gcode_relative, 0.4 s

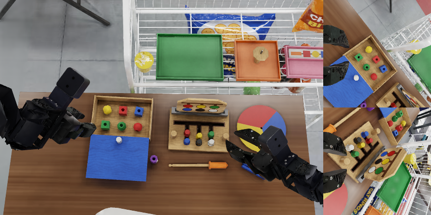R 376 -207 80, 55 48 -68, 67 -74 2, 31. L 409 173 154, 28 -25 -93, -67 -75 0, 31. Camera 148 -12 1070, 31 0 -95, -2 -100 0

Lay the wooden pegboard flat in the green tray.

T1 G91 G1 X0.4 Y-2.4 Z-2.7 A1.3 B-0.6 C-0.8 S31.7
T2 G91 G1 X0.0 Y0.0 Z0.0 A0.0 B0.0 C0.0 S31.9
